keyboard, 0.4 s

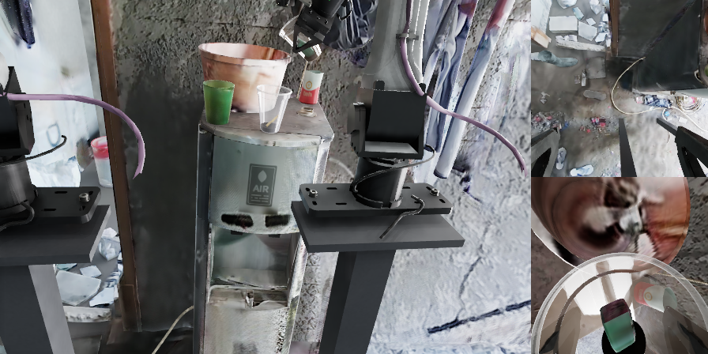R 87 104 887, -37 78 50, 26 -43 86, 62. L -370 -21 641, -5 88 47, 99 -2 15, 90. Camera 279, 3 46 89, 100 -7 0

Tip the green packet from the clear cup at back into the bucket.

R> a33 r22 w43 i6 l25 x6
